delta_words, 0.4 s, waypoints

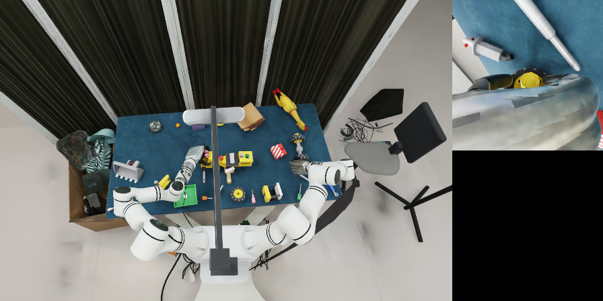R 407 1317 592, 43 74 51, -86 51 -2, 42, tips -7 86 128, -20 122 150, -18 82 83, -33 77 73, -53 77 67. L -90 1255 590, 69 72 6, -9 -1 100, 45, tips -4 88 141, 13 128 162, 19 77 104, 39 77 99, 54 76 80. Camera 1356, 0 89 45, 100 0 0

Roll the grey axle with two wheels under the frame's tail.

R left 1 away 1 tipaway 0 close 42t502506492i500492498 L right 0 close 45t500500500i500500500r500500500
